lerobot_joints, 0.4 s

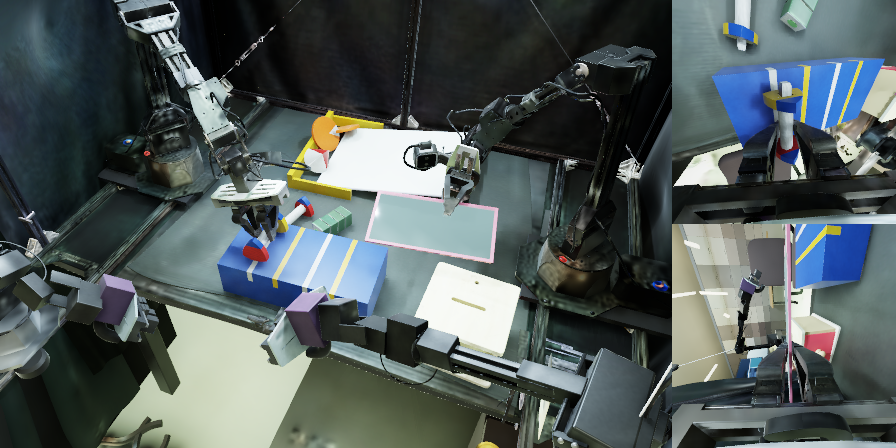R joints -34 6 45 63 97 -58, -59 -211 161, -97 12 -19, 19 0 -98, 3. L joints -33 3 21 12 49 -132, -203 105 113, -3 -32 -95, 4 -95 32, 16. Camera -799 -279 800, 68 27 -68, 37 -93 0
{"right_j1.pos": -34.5, "right_j2.pos": 6.2, "right_j3.pos": 44.8, "right_j4.pos": 62.8, "right_j5.pos": 96.6, "right_j6.pos": -58.1, "right_grip.pos": 5, "left_j1.pos": -32.7, "left_j2.pos": 3.2, "left_j3.pos": 20.5, "left_j4.pos": 12.0, "left_j5.pos": 48.9, "left_j6.pos": -132.4, "left_grip.pos": 26}

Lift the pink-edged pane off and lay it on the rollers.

{"right_j1.pos": -34.5, "right_j2.pos": 6.2, "right_j3.pos": 44.8, "right_j4.pos": 62.8, "right_j5.pos": 96.6, "right_j6.pos": -58.1, "right_grip.pos": 0, "left_j1.pos": -32.7, "left_j2.pos": 3.9, "left_j3.pos": 21.0, "left_j4.pos": 12.0, "left_j5.pos": 49.1, "left_j6.pos": -132.9, "left_grip.pos": 0}
